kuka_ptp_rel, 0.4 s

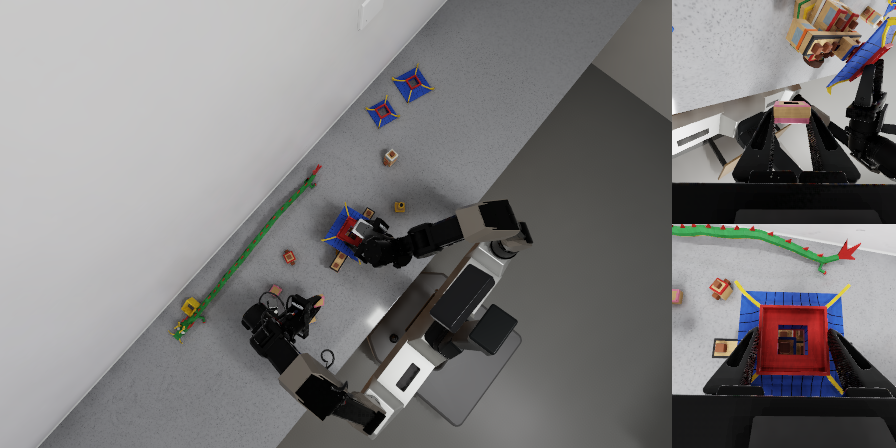R joints 53 115 -83 9 -39 26, 370 -15 178, 75 13 -64, 17 -99 0, 71. L joints -2 115 -90 69 -53 -22, 315 203 170, -10 -75 -65, 47 -61 63, 31. Camera 294 142 1303, 11 -12 -99, -75 -67 0

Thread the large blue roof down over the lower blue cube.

R: PTP_REL {A1 1.14, A2 0.29, A3 0.51, A4 0.05, A5 -0.96, A6 1.70}
R: GRIP(30.5)
L: GRIP(0.0)
